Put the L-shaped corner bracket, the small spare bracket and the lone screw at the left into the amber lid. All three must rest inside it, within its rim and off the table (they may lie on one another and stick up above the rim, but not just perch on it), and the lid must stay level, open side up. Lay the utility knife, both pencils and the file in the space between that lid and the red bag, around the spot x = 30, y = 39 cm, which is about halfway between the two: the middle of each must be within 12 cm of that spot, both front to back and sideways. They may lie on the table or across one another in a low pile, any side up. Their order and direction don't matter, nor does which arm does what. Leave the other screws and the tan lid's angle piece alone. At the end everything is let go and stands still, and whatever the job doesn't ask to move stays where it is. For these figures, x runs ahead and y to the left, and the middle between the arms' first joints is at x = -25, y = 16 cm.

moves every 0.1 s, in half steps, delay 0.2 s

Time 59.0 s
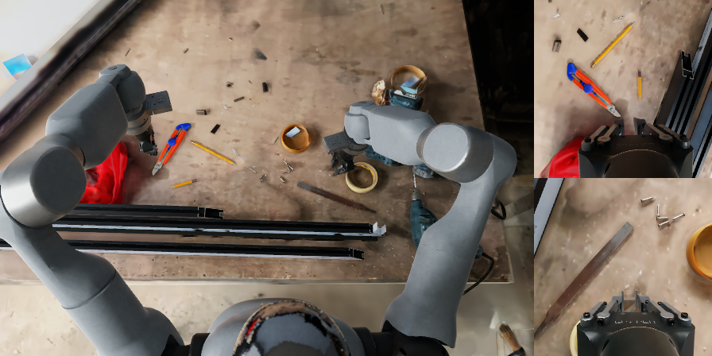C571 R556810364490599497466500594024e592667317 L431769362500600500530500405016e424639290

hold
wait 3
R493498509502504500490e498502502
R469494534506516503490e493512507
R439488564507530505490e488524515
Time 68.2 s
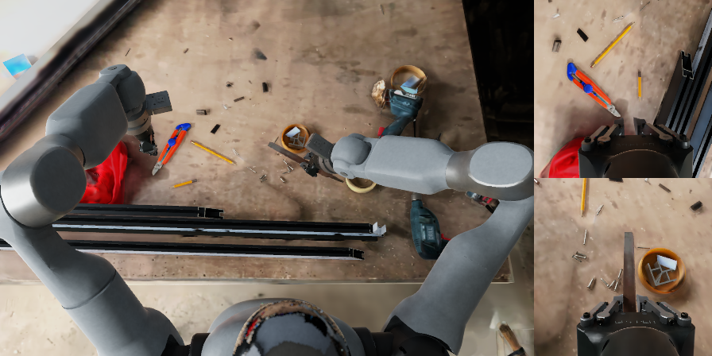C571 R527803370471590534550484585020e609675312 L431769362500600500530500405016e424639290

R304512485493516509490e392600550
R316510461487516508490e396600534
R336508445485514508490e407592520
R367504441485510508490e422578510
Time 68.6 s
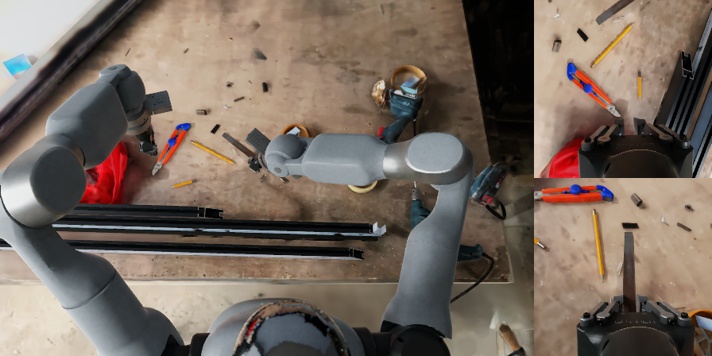C571 R490805372473589536562488578020e588693324 L431769362500600500530500405016e424639290

R402502448485508506490e443558502
R442500468491504505490e466536499
R475500489e486516500
R496500499
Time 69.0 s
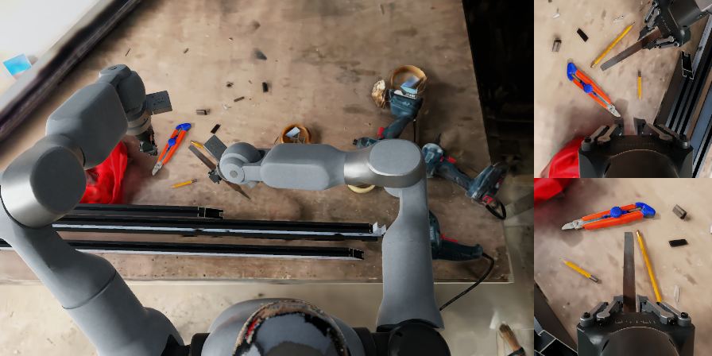C571 R466806361471591529567498574020e574707326 L431769362500600500530500405016e424639290

hold
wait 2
R498516502e494510499
R496548501e488526496
R497558495e486532496
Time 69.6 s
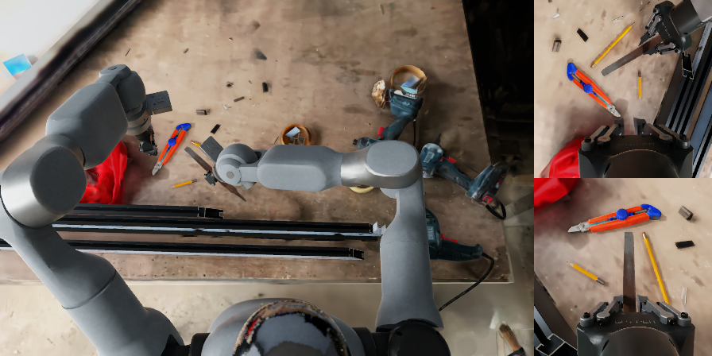C571 R464806360470591528568499574020e572709326 L431769362500600500530500405017e424639290

R501536494e492518497
R500510498
hold
hold
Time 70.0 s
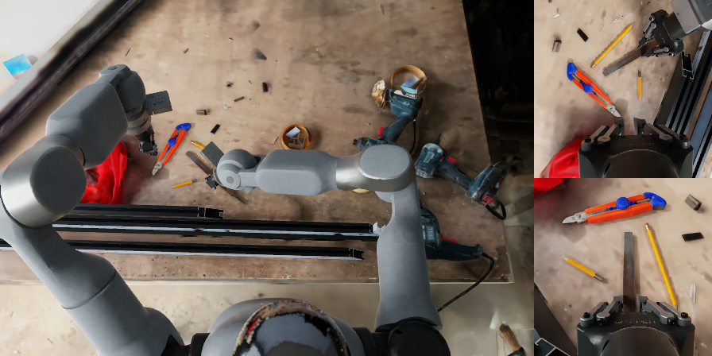C571 R464814360471591528568499574020e571713326 L431769362500600500530500405016e424639290

hold
R498500500500500500514
R498498500500500500511
R505480495500500500509e493450507
R510460489e497426508
R508468497
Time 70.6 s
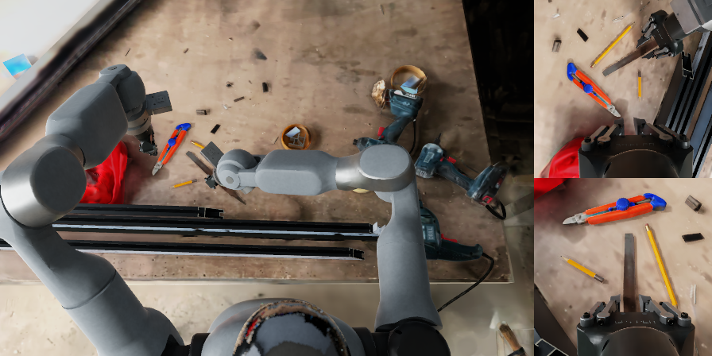C571 R464814360470591528568500573029e571712326 L431769362500600500530500405016e424639290

R504490499
R506504501
R504502501
hold
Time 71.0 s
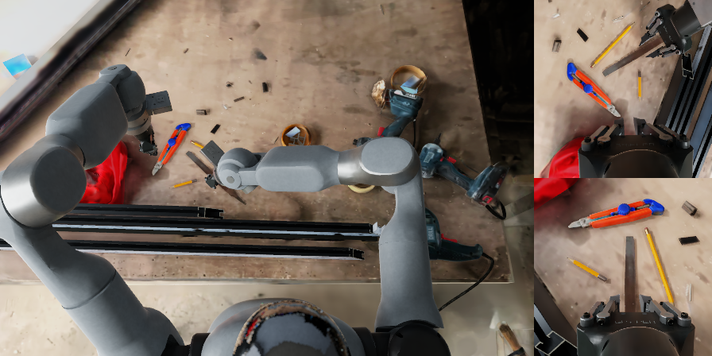C571 R465809359470591528567499574029e571703327 L431769362500600500530500405016e424639290

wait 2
R517498508e510490499
R559488526505498497500e536466499
R617474546509498491500e574436494
R666458553510498489500e606410480
R698446541508498489500e628392461
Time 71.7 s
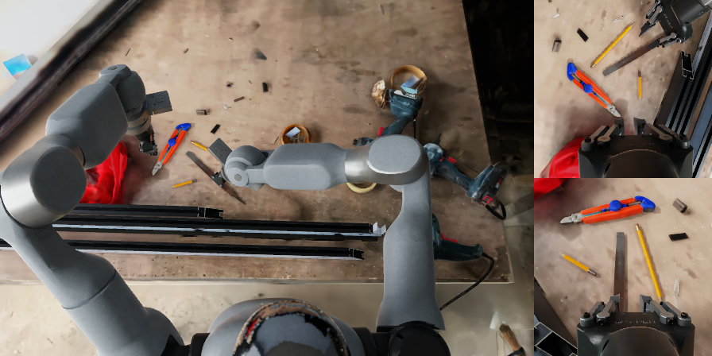C571 R473808362472591530567497574029e577698326 L431769362500600500530500405016e424639290

R712438517503500490500e640386438
R702436481499502496500e641394416
R678438452496504501500e635410399
R639446430493504507500e620430393
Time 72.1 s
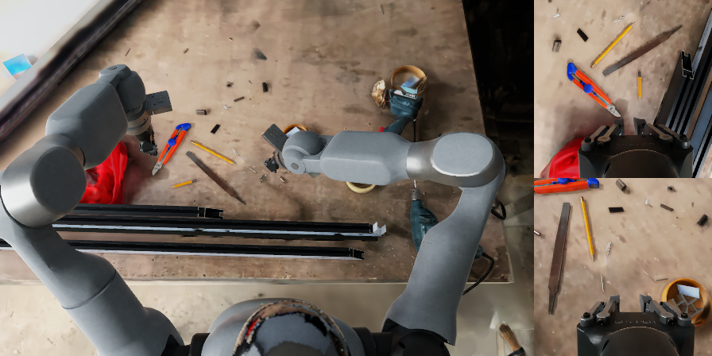C571 R512797368477592533566490575029e601679317 L431769362500600500530500405016e424639290

R596454420492502511500e598454400
R560466429492502511500e572472419
R529480453495500507500e541486449
R509490481e517496480
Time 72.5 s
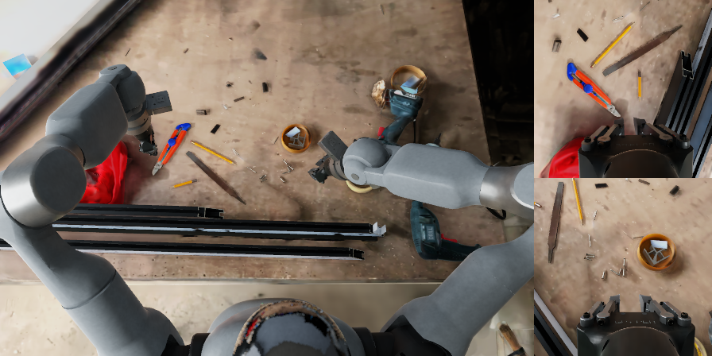C571 R538787355473592529568497573029e623666298 L431769362500600500530500405016e424639290

R501496494
hold
hold
hold
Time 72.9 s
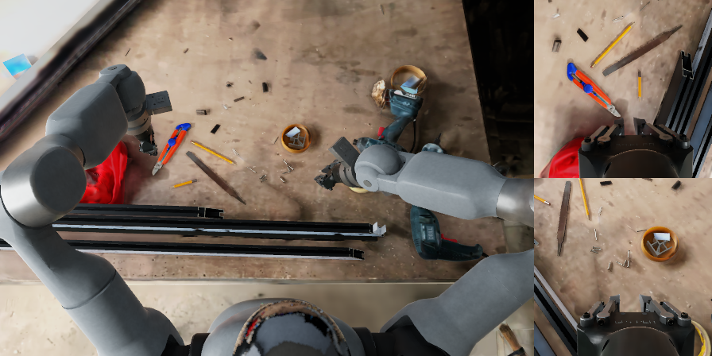C571 R541785351471591528568499574029e628665293 L431769362500600500530500405017e424639290

hold
hold
hold
hold
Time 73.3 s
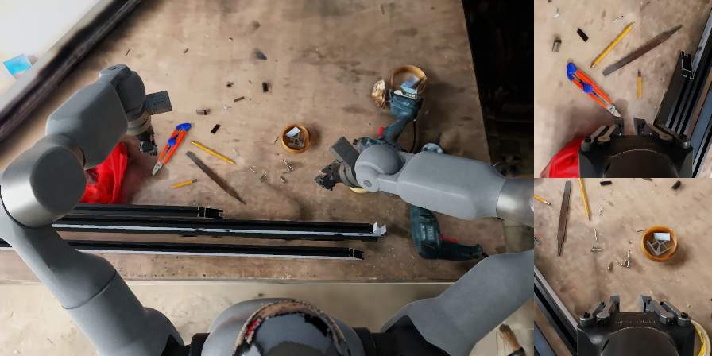C571 R541785351471592528568499574029e628665293 L431769362500600500530500405017e424639290

hold
hold
hold
hold
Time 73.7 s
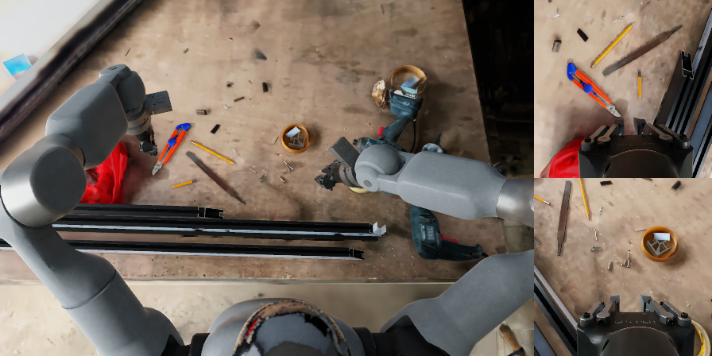C571 R541785351471592528568499574029e628665293 L431769362500600500530500405017e424639290

hold
hold
hold
hold
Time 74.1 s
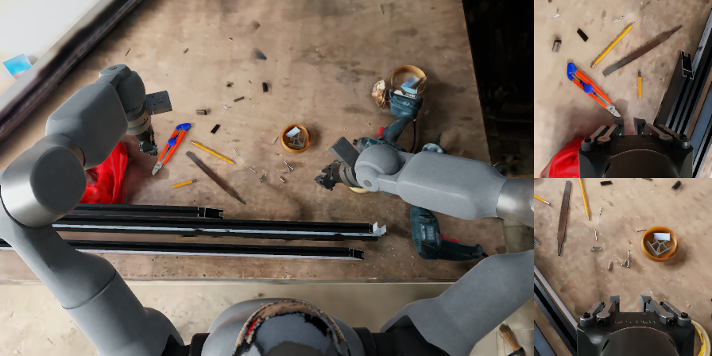C571 R541785351471592528568499574029e628665293 L431769362500600500530500405017e424639290

done
